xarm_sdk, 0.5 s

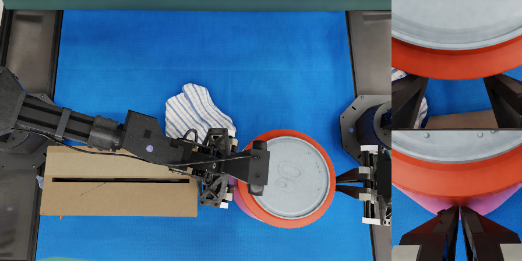R -139 -284 146, 6 70 -71, 99 -11 -2, 0. L -115 -66 144, -6 -50 -87, -99 12 0, 51. Camera -164 10 793, 21 1 -98, 1 -100 -1
right.set_servo_cartesian([-138.6, -284.1, 145.9, -178.3, -45.0, 82.7])
right.set_gripper_position(0)
left.set_servo_cartesian([-114.9, -66.3, 143.9, -179.9, -29.9, -96.7])
left.set_gripper_position(850)

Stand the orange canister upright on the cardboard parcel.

right.set_servo_cartesian([-131.9, -269.1, 183.7, -178.1, -48.3, 81.1])
left.set_servo_cartesian([-109.5, -79.6, 194.0, -179.6, -34.7, -96.3])
